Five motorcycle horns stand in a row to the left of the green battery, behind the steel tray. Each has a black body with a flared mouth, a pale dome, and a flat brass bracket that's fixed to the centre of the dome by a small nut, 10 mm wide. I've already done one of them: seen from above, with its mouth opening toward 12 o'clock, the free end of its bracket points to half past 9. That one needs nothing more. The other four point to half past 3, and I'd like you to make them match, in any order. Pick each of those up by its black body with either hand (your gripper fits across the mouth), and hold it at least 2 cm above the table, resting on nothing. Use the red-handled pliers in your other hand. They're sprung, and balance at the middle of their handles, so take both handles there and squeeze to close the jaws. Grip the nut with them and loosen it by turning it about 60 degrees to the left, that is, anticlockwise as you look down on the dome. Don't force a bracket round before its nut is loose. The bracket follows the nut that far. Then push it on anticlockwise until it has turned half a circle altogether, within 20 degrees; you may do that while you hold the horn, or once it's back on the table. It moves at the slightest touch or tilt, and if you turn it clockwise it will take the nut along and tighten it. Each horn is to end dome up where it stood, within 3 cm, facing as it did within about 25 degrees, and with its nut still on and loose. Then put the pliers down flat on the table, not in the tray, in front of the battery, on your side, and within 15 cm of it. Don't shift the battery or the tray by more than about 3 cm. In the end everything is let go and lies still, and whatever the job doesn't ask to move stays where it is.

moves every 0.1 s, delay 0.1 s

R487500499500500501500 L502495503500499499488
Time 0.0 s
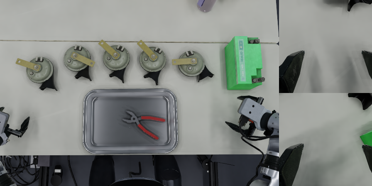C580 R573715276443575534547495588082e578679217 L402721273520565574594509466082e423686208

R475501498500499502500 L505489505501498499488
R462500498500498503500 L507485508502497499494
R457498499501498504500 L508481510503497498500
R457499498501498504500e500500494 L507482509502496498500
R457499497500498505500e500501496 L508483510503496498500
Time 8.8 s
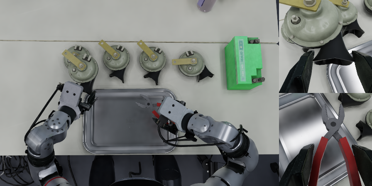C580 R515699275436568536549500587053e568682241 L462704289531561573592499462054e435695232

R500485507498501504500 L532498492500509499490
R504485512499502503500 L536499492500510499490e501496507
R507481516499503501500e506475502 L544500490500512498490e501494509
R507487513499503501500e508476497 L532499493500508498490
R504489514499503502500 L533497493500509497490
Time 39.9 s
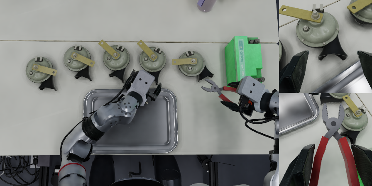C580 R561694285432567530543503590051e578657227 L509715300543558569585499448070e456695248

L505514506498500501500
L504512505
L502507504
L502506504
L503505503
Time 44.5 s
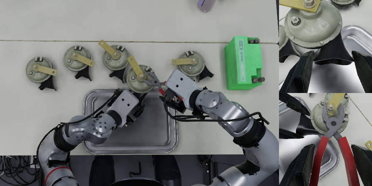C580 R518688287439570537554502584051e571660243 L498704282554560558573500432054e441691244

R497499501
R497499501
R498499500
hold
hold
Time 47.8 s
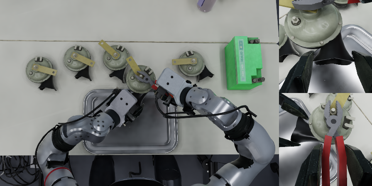C580 R514694291436570532548503588030e568663247 L496704282560561552567497426054e438689243

R505498510501479500490 L490499506501523500490
R504497511502480500490 L492498507502521500490
R503498510502483500490 L493500507502519500490
R503498508502486499490 L495500506501516500490
R502498507502487499490 L495500506501515500490
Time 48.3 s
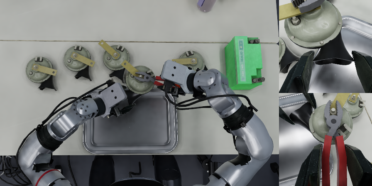C580 R515694294429569515524504597029e566662249 L492704284572561533544496410054e432682242

R502497508502486500473 L495499507502515500490
R502497508502486500473 L494499507502515500490
R502497506502491500473 L496499505502510500490
R501497503502495499490 L498499503501505500490
R500497501 L500498502
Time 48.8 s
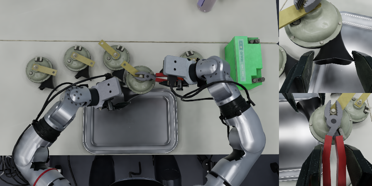C580 R515694296427568502506504600028e563662253 L490705286578560518526495403054e431678244

R499497502 L500497503
R500497502 L500497503
R500496501 L500497503
R500497501 L500497502
L500498502
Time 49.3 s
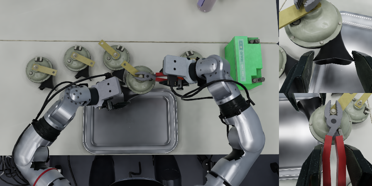C580 R515693297427569502505503600028e562662253 L490705286578560518526496403054e431678244

hold
hold
hold
hold
R500500500500501500521
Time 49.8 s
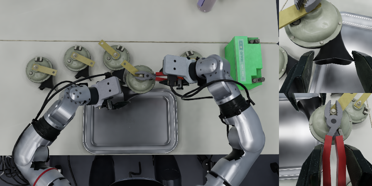C580 R515693297427569502505502600028e562662253 L490704287578560518525496403054e431678244

R500500500500501500521
R500500500500500501516
hold
hold
hold
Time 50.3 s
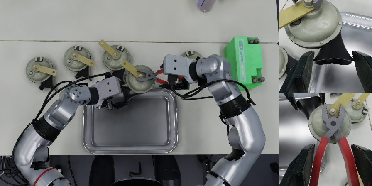C580 R515693297427569503506502600051e562662253 L490704287578560518525496403054e431678244

hold
R501495498499502500500
R502490497500504500500
R505486494500509500500
R505482491500511501500
R508488491500509501500 L505500503500496500490
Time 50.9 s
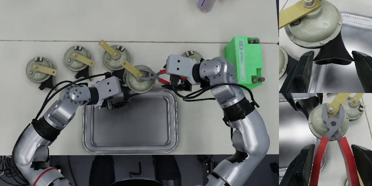C580 R518690297428569509514502599051e565661251 L490704287578560518525496403054e432678244

R510495492499505501500 L509499507500491500490
R515500494500503501500 L515499512499485500490
R519502494499503501500 L518497515499482500490
R524502493500503502500 L520497518498480500490
R527502492500504502500 L518498519498478501490
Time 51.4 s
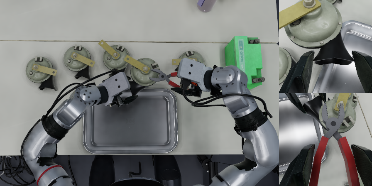C580 R525689294430569516524502597051e570659245 L496704291573560532542497409054e437681248

R529503491501504502500 L517498519498478501490
R529502491501504502500 L515499520498477502490
R529502492501504502500 L515500520498478502490
R530501492501504502500 L515500520498478501490
R531501493501505502500 L510508517499481502490
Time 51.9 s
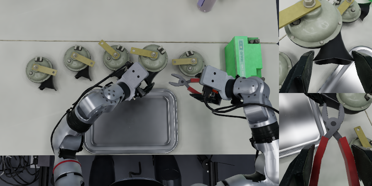C580 R539691290430569521531502595051e575658236 L506703299559561552569495428054e452687253

R532502493500506502500 L508515513499485502490
R531502494501506503500 L504525508500492502490
R529501494501505502500 L502530504501496502490
R521500496501504502500 L501525501
R516499497501503502500 L503520498
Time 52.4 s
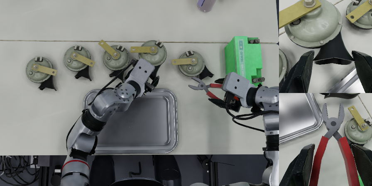C580 R553693287431568526538503592051e577656229 L509711304548563561581495441054e460691252

R514501497500503502500 L503517499
R514501497500503501500 L502518498
R512501498 L502516498
R510501498 L502511498
R510502497499503500500 L502509498
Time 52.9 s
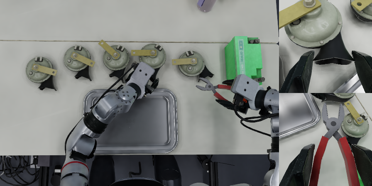C580 R558692286431566529540502592051e578656228 L509719304548563561581495441054e459693250

R509503497499503501500 L502509497
R510503497499503501500 L502510497
R510501498 L502510497
R509502497 L502509497
R506502498 L502506497
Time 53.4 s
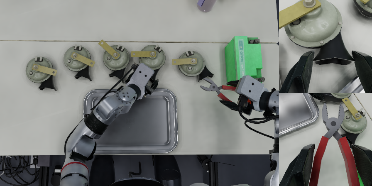C580 R560693286431566530541502591051e578656227 L509722304548563561581495441054e459694249

R504502498 L502503497
R504501498 L502502497
R503501498 L503502497
R503501499 L503502497
R502501499 L502502497
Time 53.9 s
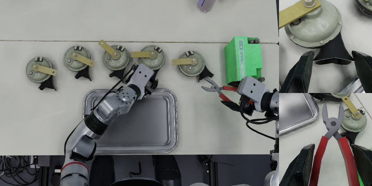C580 R561693285431566530542502591051e578656227 L509723304548563561581496441054e459694249

R502500499 L502501497
L502501497
L501501498
hold
hold
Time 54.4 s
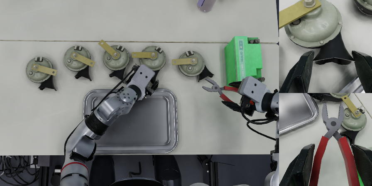C580 R562693285431566530543503590051e578656227 L510723304548563561580496440054e459694249

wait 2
L500500500500500500517
L500500500500500500517
L500501500500500500514
L499502500
L499502500
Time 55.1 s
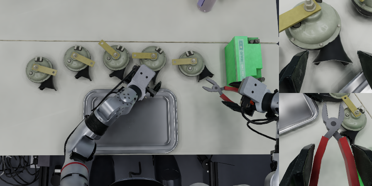C580 R562693285431566530543503590051e578656227 L510722304549562562580496440069e458694249

L499502499
L499502499
L497493497
L495484493
L494469494500497499500
L496459497501495498500
L498462503503492499500
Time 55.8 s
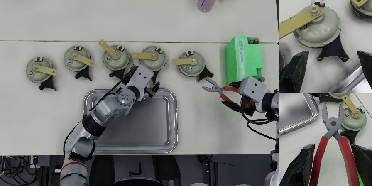C580 R562693285431566530543503590051e578656227 L508716303546562563582498442069e458694249

L500467507504490499500
L500481517503491499500
L499491525501493499500
L499500535500493500460
L499504540500492501460
